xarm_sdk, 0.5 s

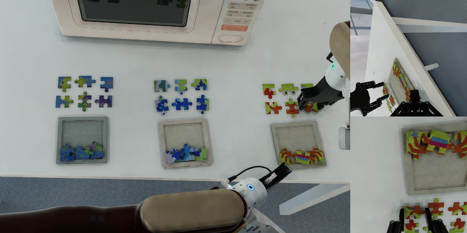R 540 -378 18, 0 1 -100, -5 100 1, 38. L 382 -302 13, 43 -69 -58, -37 45 -81, 0. Camera 168 12 892, 36 -8 -93, -1 -100 8
right.set_servo_cartesian([540.2, -378.1, 18.0, 179.7, 0.2, -177.4])
right.set_gripper_position(448)
left.set_servo_cartesian([382.2, -301.9, 13.4, -125.7, -3.4, -145.4])
left.set_gripper_position(0)

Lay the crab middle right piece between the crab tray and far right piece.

right.set_servo_cartesian([541.2, -379.4, 17.2, 180.2, 0.3, -177.4])
right.set_gripper_position(626)
